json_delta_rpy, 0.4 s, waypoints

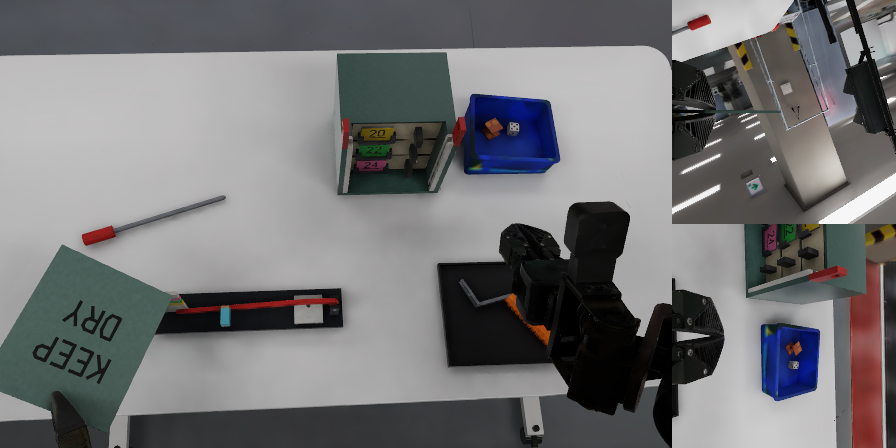R 462 -256 129, 76 2 -64, 2 -100 -1, 0. L 253 276 171, 92 33 21, -6 -40 91, 3. Camera 174 11 858, 38 -4 -92, -2 -100 4

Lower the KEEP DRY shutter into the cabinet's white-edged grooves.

{"right": {"position": {"x": -34.9, "y": -49.4, "z": 20.0}, "rotation": {"roll": -0.2, "pitch": 0.0, "yaw": 0.0}}, "left": {"position": {"x": 19.4, "y": -30.4, "z": 20.0}, "rotation": {"roll": 8.6, "pitch": 1.0, "yaw": -8.6}, "grip": 0.00}}
